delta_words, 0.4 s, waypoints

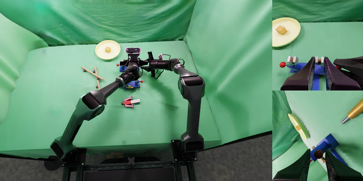R 53 819 612, -79 50 35, 19 75 -63, 29. L -6 762 607, -3 61 79, 100 1 3, 19. Camera 883, 1 89 46, 100 -1 0

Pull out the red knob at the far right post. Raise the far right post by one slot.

R right 0 open 1 L down 3 tipaway 0 close 13
